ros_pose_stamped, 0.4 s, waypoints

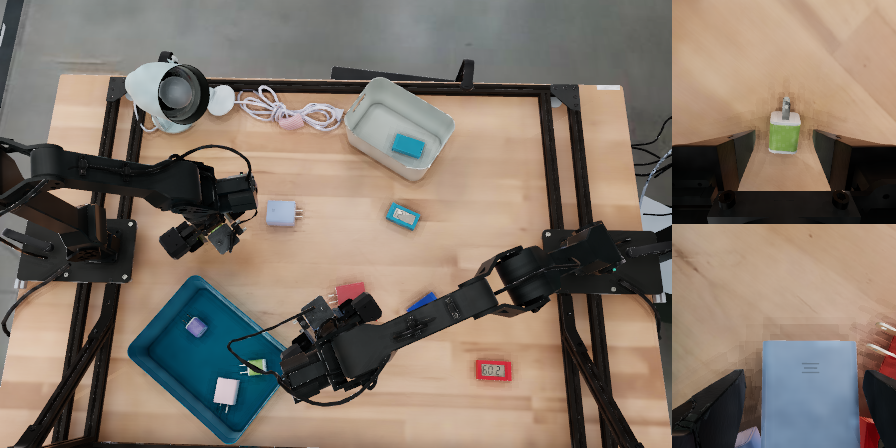R -137 29 30, 37 29 -88, 61 -79 0, 59. L 43 244 20, 0 0 -100, 66 -75 0, 54. Camera -229 -3 999, 28 1 -96, 2 -100 -1
right_pose: {position: {x: -0.1366, y: 0.0294, z: 0.0298}, orientation: {x: -0.919, y: -0.312, z: -0.228, w: 0.078}}
right_gripper: {position: 0.0590}
left_pose: {position: {x: 0.0428, y: 0.2437, z: 0.0203}, orientation: {x: 0.937, y: 0.350, z: 0.000, w: 0.001}}
left_gripper: {position: 0.0544}

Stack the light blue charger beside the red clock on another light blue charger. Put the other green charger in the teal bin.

right_pose: {position: {x: -0.1371, y: 0.0294, z: 0.0287}, orientation: {x: -0.918, y: -0.314, z: -0.228, w: 0.079}}
right_gripper: {position: 0.0602}
left_pose: {position: {x: 0.0427, y: 0.2438, z: 0.0183}, orientation: {x: 0.938, y: 0.347, z: 0.002, w: 0.001}}
left_gripper: {position: 0.0549}
